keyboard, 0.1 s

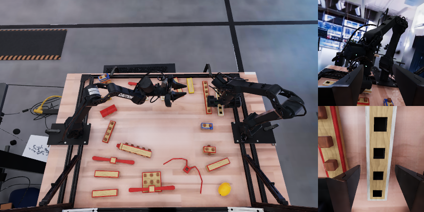R 357 998 454, 1 100 0, 100 -1 -3, 50. L 126 812 463, 98 -19 -8, -12 -23 -97, 44. Camera 1024, 0 91 42, 100 0 0

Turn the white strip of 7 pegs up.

R> x5 L> x1
